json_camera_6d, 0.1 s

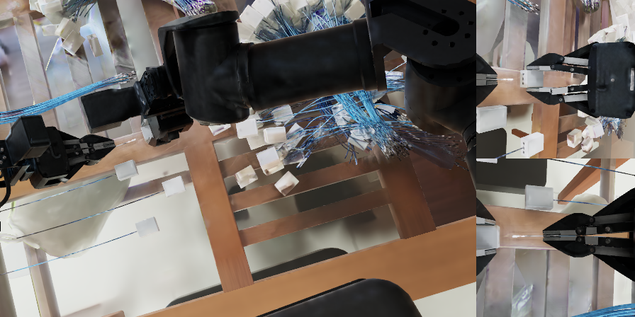R -139 -48 910, -32 29 90, -35 -92 17, 24. L -220 -17 903, 77 -17 61, 35 92 -17, 1. Camera 909, 0 -17 -98
{"right": {"position": [-0.139, -0.048, 0.910], "rotation": [-0.882, 0.258, -0.395, -0.346, -0.923, 0.170], "gripper": 0.024}, "left": {"position": [-0.220, -0.017, 0.903], "rotation": [0.536, -0.348, -0.769, 0.347, 0.921, -0.175], "gripper": 0.001}}

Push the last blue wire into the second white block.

{"right": {"position": [-0.140, -0.047, 0.911], "rotation": [-0.881, 0.257, -0.397, -0.346, -0.923, 0.170], "gripper": 0.000}, "left": {"position": [-0.217, -0.020, 0.900], "rotation": [0.536, -0.340, -0.772, 0.346, 0.923, -0.167], "gripper": 0.000}}
